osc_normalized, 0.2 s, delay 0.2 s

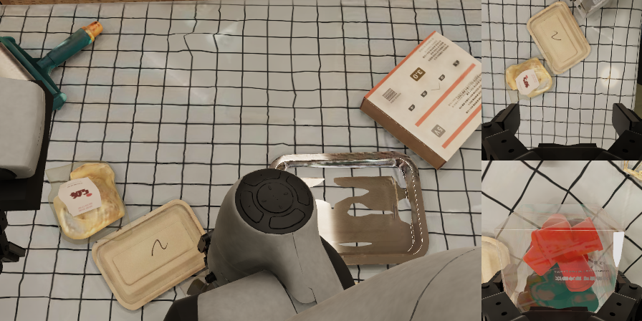R 291 56 50, -10 14 -98, -83 -56 0, 78. L 334 254 319, 2 -2 -100, -100 -4 -2, 85. Camera 184 37 786, 39 0 -92, 1 -100 0

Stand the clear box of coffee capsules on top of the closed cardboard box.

[0.026, -0.021, 0.185, 0.006, -0.002, -0.012, -0.53, 0.000, 0.000, 0.000, 0.000, 0.000, 0.000, -1.00]
